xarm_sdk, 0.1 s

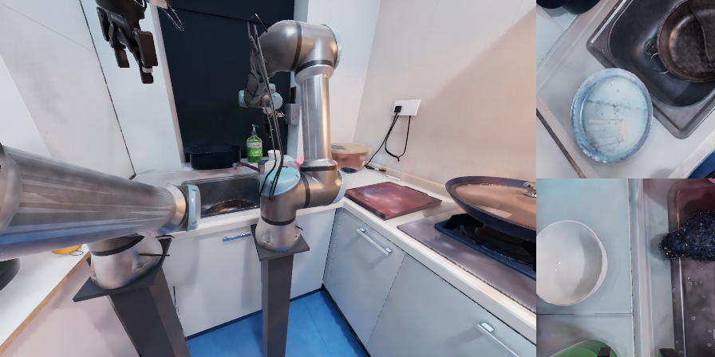R 675 -371 444, 29 -10 -95, -96 -1 -29, 34. L 116 130 689, 43 19 -88, -60 -67 -43, 88. Camera -425 -63 607, 89 -25 -38, -26 -97 1
right.set_servo_cartesian([675.2, -371.5, 444.0, -163.1, -5.7, -91.1])
right.set_gripper_position(328)
left.set_servo_cartesian([115.9, 130.0, 689.1, -153.9, -10.0, -46.7])
left.set_gripper_position(850)

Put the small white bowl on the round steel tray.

right.set_servo_cartesian([732.0, -391.6, 406.9, -165.0, -0.4, -106.7])
right.set_gripper_position(334)
left.set_servo_cartesian([11.9, 159.4, 698.1, -148.3, -10.1, -49.8])
